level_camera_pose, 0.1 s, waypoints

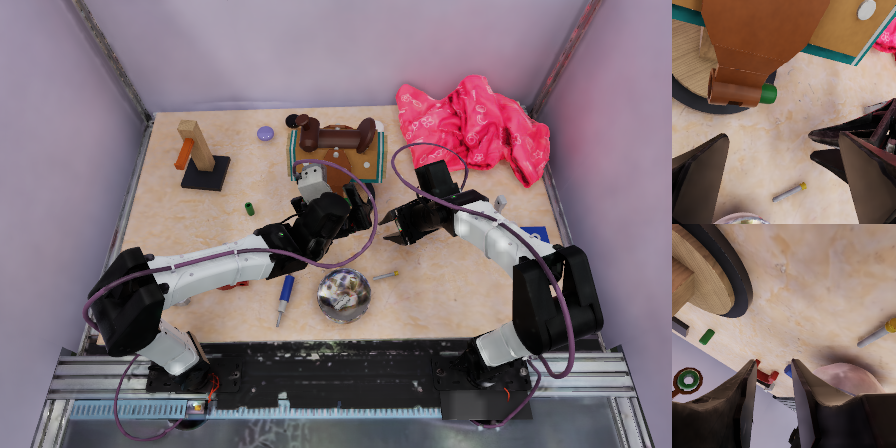R 94 855 462, -38 86 34, 36 48 -80, 30. L 0 785 468, 28 45 85, 88 -47 -4, 88. Camera 951, -3 87 49, 100 3 0
R524714366462586534536548420030 L500696367528545585588453496088

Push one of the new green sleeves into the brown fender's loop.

R532723353475597494545506411030 L497701371508544590600493495088
